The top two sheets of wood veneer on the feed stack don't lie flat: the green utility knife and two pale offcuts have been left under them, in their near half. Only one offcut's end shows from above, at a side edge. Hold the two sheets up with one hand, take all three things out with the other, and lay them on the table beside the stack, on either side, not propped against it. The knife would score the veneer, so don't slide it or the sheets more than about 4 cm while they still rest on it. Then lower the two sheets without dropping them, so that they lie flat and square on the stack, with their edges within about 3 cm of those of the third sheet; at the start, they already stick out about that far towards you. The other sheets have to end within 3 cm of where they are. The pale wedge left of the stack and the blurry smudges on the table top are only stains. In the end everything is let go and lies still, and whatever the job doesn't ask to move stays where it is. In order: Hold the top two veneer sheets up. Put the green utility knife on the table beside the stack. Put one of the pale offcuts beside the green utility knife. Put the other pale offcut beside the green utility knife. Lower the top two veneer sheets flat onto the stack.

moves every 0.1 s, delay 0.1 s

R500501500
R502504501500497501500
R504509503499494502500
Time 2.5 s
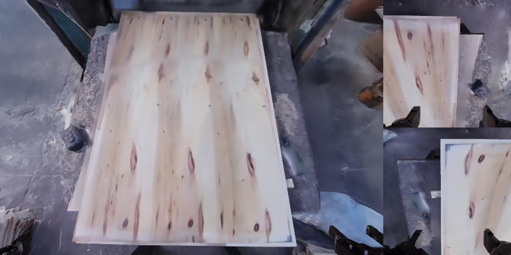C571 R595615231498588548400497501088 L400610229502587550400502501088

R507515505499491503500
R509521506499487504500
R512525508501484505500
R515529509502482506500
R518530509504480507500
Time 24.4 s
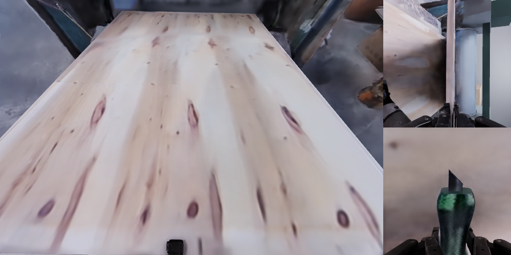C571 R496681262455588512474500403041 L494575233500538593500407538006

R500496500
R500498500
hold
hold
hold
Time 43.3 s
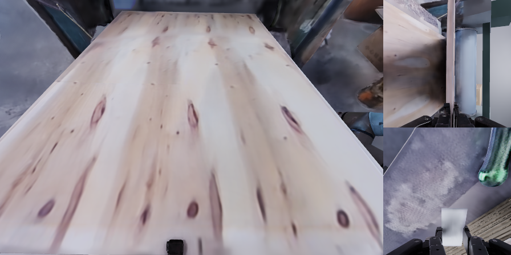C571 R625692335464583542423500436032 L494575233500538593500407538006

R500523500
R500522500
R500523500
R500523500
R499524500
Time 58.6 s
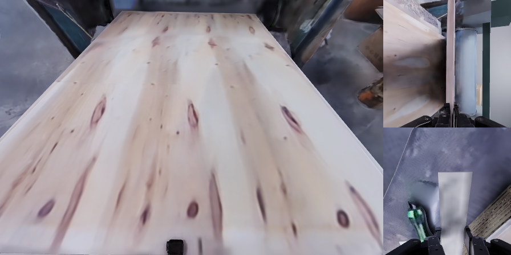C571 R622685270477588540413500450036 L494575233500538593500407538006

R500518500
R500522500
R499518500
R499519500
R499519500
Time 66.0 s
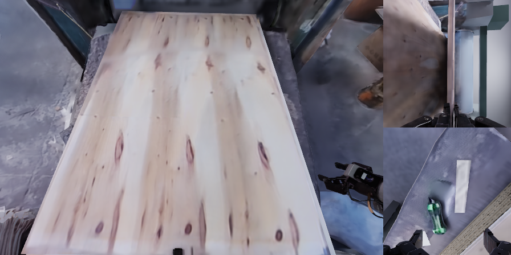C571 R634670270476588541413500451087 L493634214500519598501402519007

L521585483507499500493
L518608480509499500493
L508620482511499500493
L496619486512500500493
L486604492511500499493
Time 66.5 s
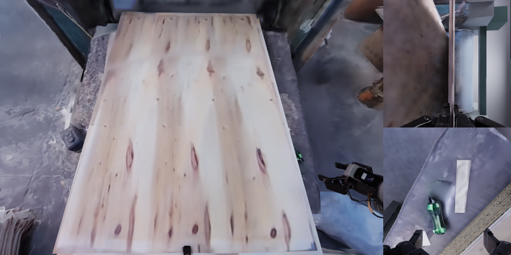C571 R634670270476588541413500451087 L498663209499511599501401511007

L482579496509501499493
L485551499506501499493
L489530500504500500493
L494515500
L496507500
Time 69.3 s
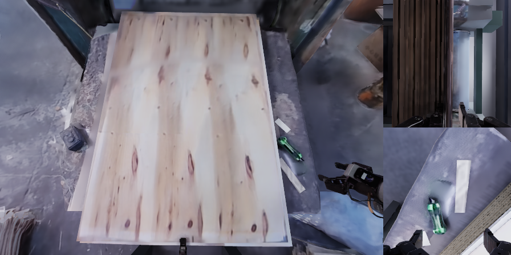C571 R634670270476588541413500451087 L494690207500500600500400500025

L500501489
L500500484
L500500481
L499500479
L499500479
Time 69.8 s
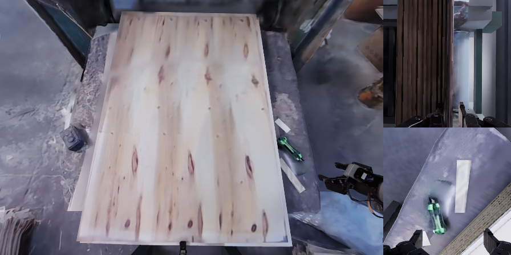C571 R634670270477588541413500451087 L494690203500500600500400500024

L499500480
L499500485500501500481
L500500490500501500481
L500500496500501500481
L500500500
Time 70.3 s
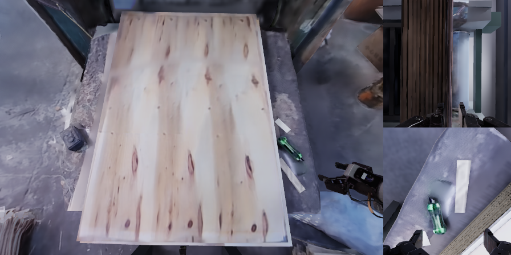C571 R634670270477588541413500451087 L494690199500500600500400500014

L500500505500500500492
L500500509
L500500514
L500500516
L500500517
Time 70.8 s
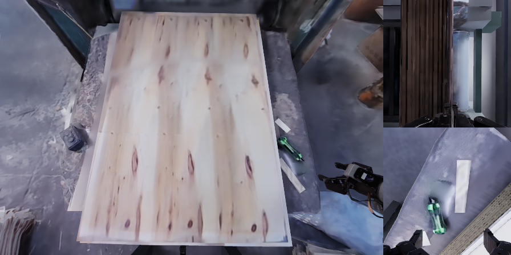C571 R634670270477588541413500451087 L494690201500500600500400500005

L500500517
L500500516
L500500515
L500500513
L500500511
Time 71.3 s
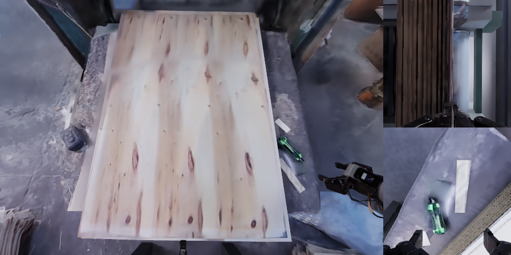C571 R634670270477588541413500451087 L494690206500500600500400500005

L500500508
L500500506
L500499500
L500498494
L499484487500500500540
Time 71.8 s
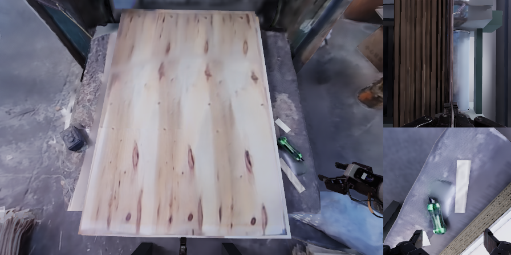C571 R634670270477588541413500451087 L494690207500500600500400500005

L499470480500500500540
L500452477500500500540
L500438475500500500540
L500448481500500500540
L499462487500500500540
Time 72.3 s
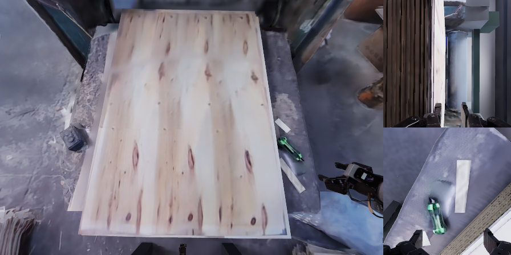C571 R634670270477588541413500451087 L494679201500500600500400500045

L499478493500500500540
L499488496500501500540
L500494498500501500536
L500497499500501500522
L500499499500500500508
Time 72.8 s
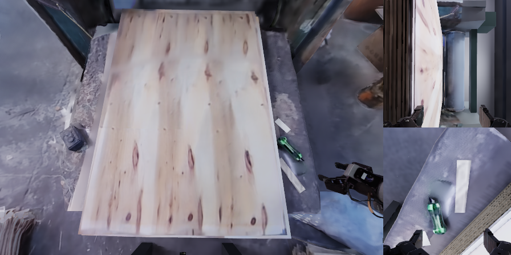C571 R634670270477588541413500451087 L494673199500500600500400500085

hold
hold
hold
hold
hold
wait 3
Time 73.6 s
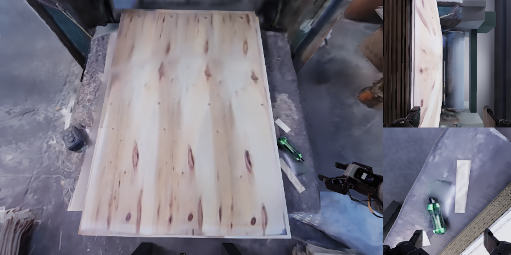C571 R634670270477588541413500451087 L494673199500500600500400500087

hold
hold
hold
hold
hold
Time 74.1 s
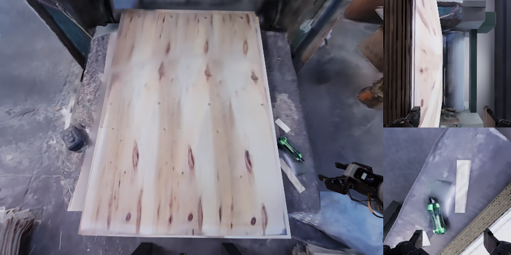C571 R634670270477588541413500451087 L494673199500500600500400500087

hold
hold
hold
hold
hold
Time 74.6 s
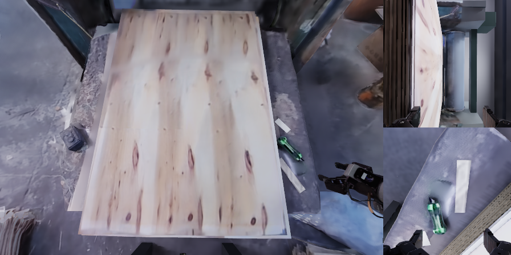C571 R634670270477588541413500451087 L494673199500500600500400500087

done
